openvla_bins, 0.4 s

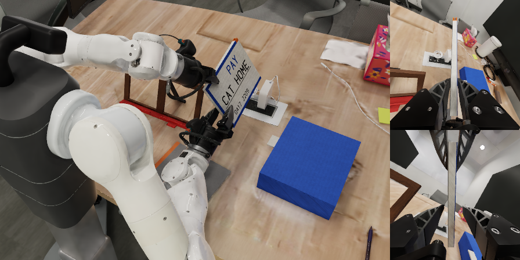R 89 -58 1164, 47 -78 42, 71 5 -70, 40. L 52 -134 1125, 69 15 71, 72 4 -70, 12. Camera 1009, 0 -67 -74

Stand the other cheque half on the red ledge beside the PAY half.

121 151 116 124 123 131 127 125 123 126 128 130 133 0
